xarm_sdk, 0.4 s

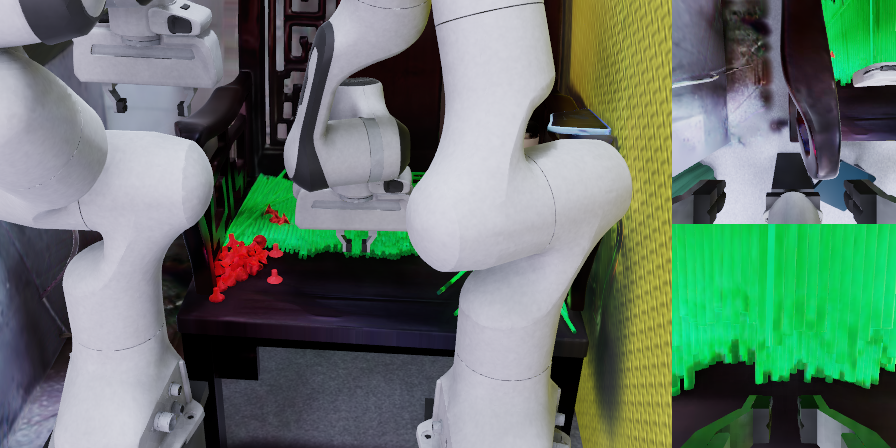R 411 -22 32, -3 -1 -100, 5 -100 1, 17. L 278 256 319, -3 1 -100, -1 -100 -1, 78. Camera -796 -128 766, 86 10 -50, 12 -99 0
right.set_servo_cartesian([411.0, -22.1, 31.8, 179.3, 1.7, 2.9])
right.set_gripper_position(182)
left.set_servo_cartesian([278.1, 255.5, 319.5, -179.5, 1.6, -0.3])
left.set_gripper_position(850)

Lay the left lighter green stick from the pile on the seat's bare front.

right.set_servo_cartesian([419.7, -15.8, 23.9, 179.3, 0.4, 1.1])
right.set_gripper_position(197)
